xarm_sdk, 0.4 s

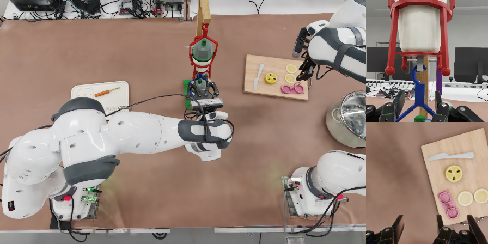R 415 -460 267, 0 1 -100, 92 -40 0, 50. L 417 -44 241, 98 11 14, 11 -99 1, 46. Camera -92 24 1045, 36 1 -93, 0 -100 -1
right.set_servo_cartesian([415.0, -459.9, 266.9, -179.9, -0.4, 66.5])
right.set_gripper_position(502)
left.set_servo_cartesian([417.5, -43.6, 241.4, 4.8, -81.7, -178.4])
left.set_gripper_position(462)

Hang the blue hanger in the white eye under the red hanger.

right.set_servo_cartesian([414.9, -460.0, 266.8, -179.9, -0.3, 66.5])
right.set_gripper_position(501)
left.set_servo_cartesian([417.5, -43.5, 245.2, 4.4, -81.7, -177.9])
left.set_gripper_position(467)
